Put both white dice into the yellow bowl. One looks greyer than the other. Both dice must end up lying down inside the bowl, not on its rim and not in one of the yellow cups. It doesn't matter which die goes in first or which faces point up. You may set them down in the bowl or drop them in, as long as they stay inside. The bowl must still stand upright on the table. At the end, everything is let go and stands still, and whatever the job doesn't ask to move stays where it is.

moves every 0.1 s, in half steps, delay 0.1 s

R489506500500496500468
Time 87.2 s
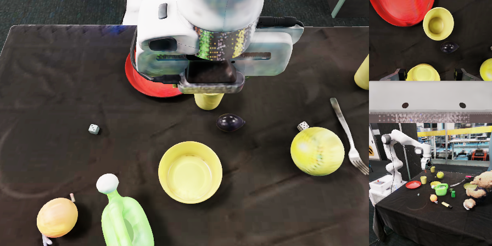C563 R509588311499600507400500498080e508502423

R478512500500492500468
R446530500498474501482
R416544499497458499500
R383564499496432500500
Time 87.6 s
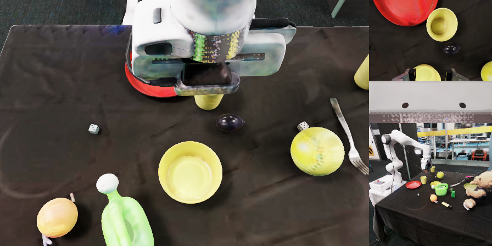C563 R506590311500600507400500492049e508503422

R362576499494414500500
R356584499494398500500
R356586499494390500500
R364586498494392500500
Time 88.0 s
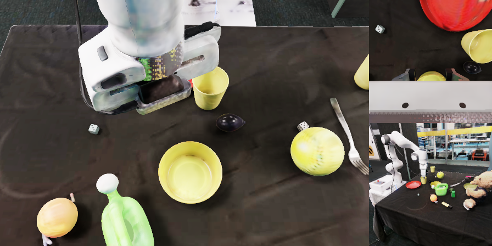C563 R487601311499600503413501451049e505503418

R369584496496396500500
R384580494495414498500
R396576494496428495500
R415568491496454495500
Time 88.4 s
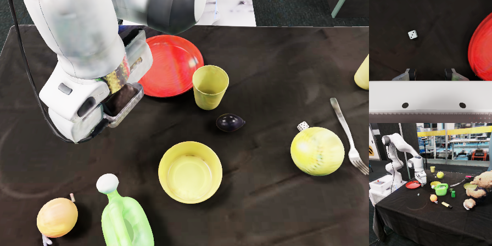C563 R466613312498600501448500414049e501506410

R426560488499472496500
R444550484499486498500
R457544483497494499500
R472534483
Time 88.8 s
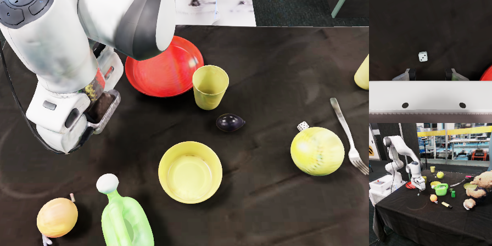C563 R456623313498600501462500408049e498509402

R481524486
R489512487
R491502488
R494498490
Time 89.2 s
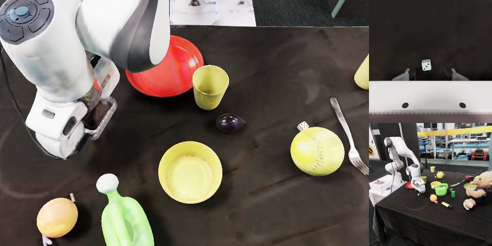C563 R453627312498600501462500407049e497511398

R494496490
R494496490
R494496491
R494498491
R494498491
R494498491
R494498491
R494498491
R493498492
R496500495
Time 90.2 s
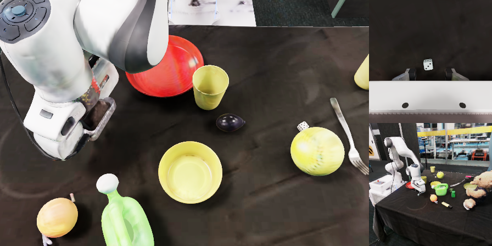C563 R453627311499600500462499407049e497511398

R499502496
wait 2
R501506497
R499512498
R497518499
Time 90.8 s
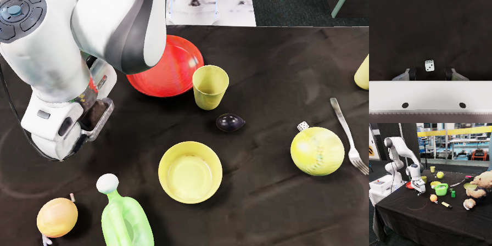C563 R452627311499600499463499407049e497511397

R497522499
R498518501
R500516500
R502516499
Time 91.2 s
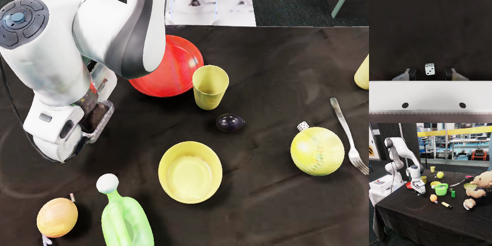C563 R452630311499600499463499407049e497512396

R502516499
R502518499
R504520499
R504522499
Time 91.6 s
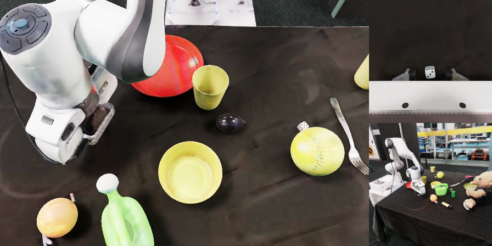C563 R452632311499600499462499407049e496513395

R504522499
R504522499
R503524501
R500500500
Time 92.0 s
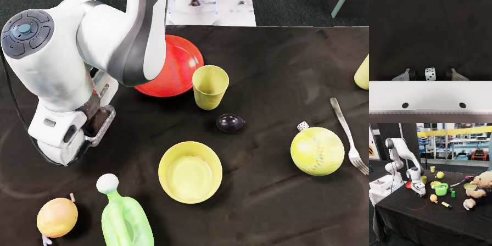C563 R452634311499600499463499407049e496513394

hold
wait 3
R502500499500500500495
R502500499500500500495
R500500500500500500492
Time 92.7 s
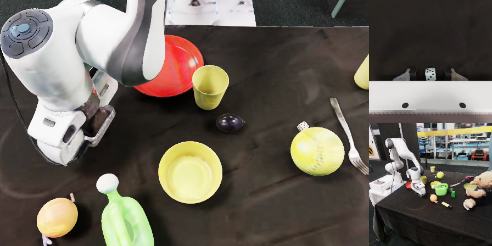C563 R452634311499600499462499407046e496513394

R500500500500500500492
R500500500500500500492
R500500500500500500492
R500500500500500500492
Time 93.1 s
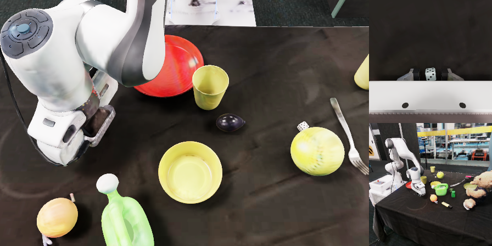C563 R452634311500600499462499407034e496513394

R500500500500500500492
R500500500500500500492
R500500500500500500492
R500500500500500500492
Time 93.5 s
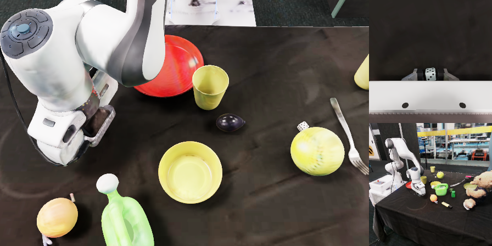C563 R452634311500600499462499407022e496513394

R500500500500500500492
R500500500500500500492
R500500500500500500493
R500500500500500500495
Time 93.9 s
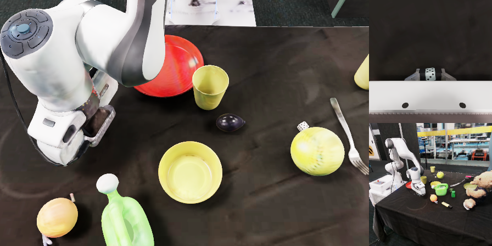C563 R452634311500600499462499407016e496513394

R500500500500500500495
R500500500500500500506
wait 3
R500486500500500500490
R502474499500502500490
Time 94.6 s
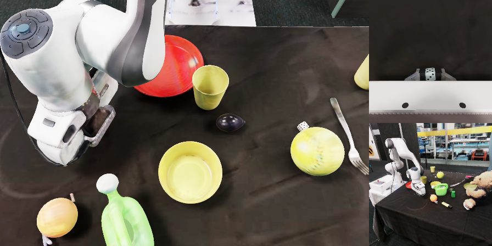C563 R452634311500600499462499407016e496513394

R508434499500508500490
R516398498502512499490
R546362490502522499490
R572340482503528501490
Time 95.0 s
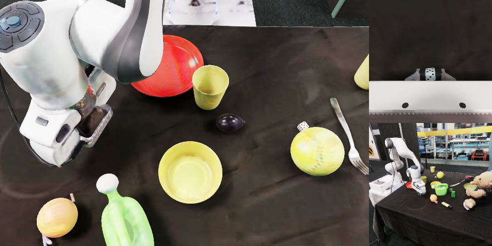C563 R452628308500600498460498408016e497512396

R612360467503532503490
R638390456505534502490
R653444446506536504490
R654486439508538503490
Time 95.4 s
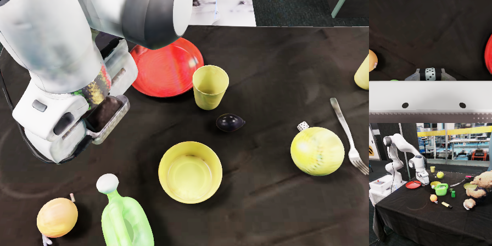C563 R467608301502600496447498415016e501508404

R645524438509536505490
R634548436509534505490
R613566438507528506490
R598574438505522507490
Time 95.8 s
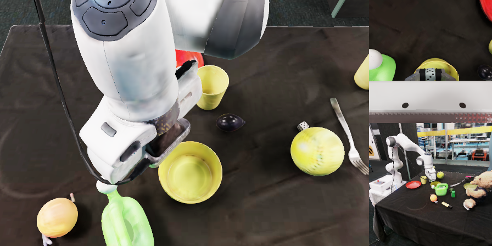C563 R491609292503600498434500425016e505509400

R576574446503516507490
R561572454503510507490
R542562466503508507490
R529554476500506506490
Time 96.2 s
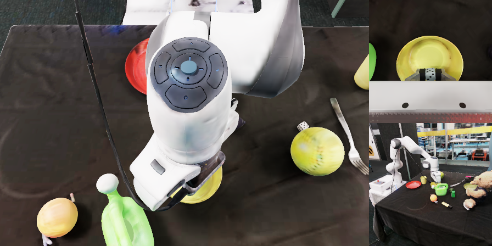C563 R504621285502600500430501428016e508515390

R515538483500506506490
R507524491500506506490
R504510494500506506490
R503500497500506506490
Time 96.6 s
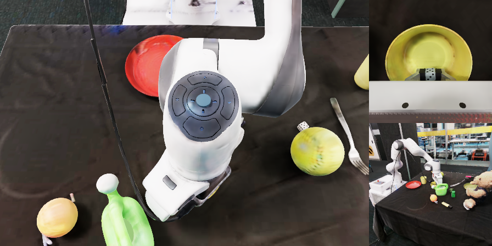C563 R507628283502600500430502429016e509518385

R504496499498504505490
R504496499500504504490
R504496500500504504490
R504496500500504506490
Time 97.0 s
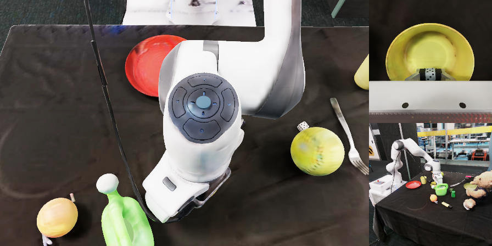C563 R507628282502600500430501429016e509518384

R504496500500504506490
R504496500500504506490
R503498501500504506490
R503498501500504506490
R503498501500504504490
R500498500500504504490
R498498501500504504490
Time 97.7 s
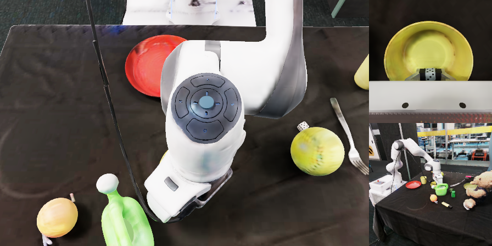C563 R507628282502600500429501429016e510518384

R498498501500504504490
R498498501500504504490
hold
hold
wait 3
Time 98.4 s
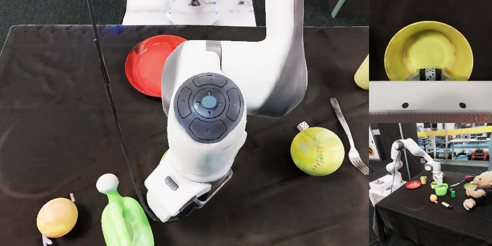C563 R507628282501600500428500431016e510518384

hold
hold
hold
hold
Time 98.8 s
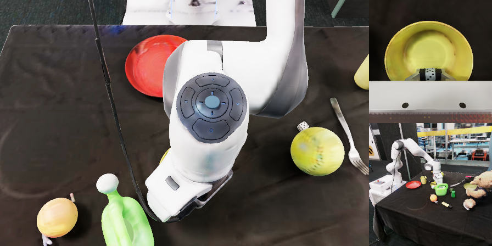C563 R507628282500600500428500431016e510518384

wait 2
R503484503500500500533
R503470503497502499533
R524436516493508494523
R544406530489514487500
